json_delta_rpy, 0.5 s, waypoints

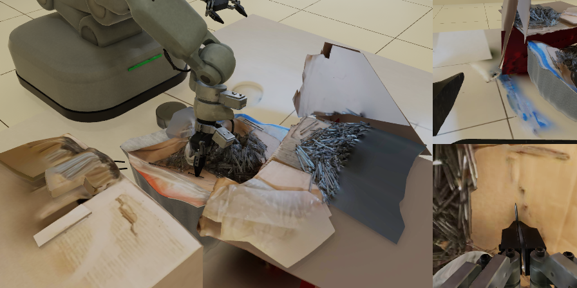R 567 -276 192, 9 -34 -94, 16 -92 35, 3. L 298 197 395, 95 -18 -26, -18 -98 2, 101. Camera 1104 -808 927, -51 57 -64, 75 67 1

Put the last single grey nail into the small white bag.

{"right": {"position": {"x": -1.7, "y": 2.5, "z": 8.8}, "rotation": {"roll": 1.2, "pitch": -0.5, "yaw": -1.5}, "grip": 0.00}}
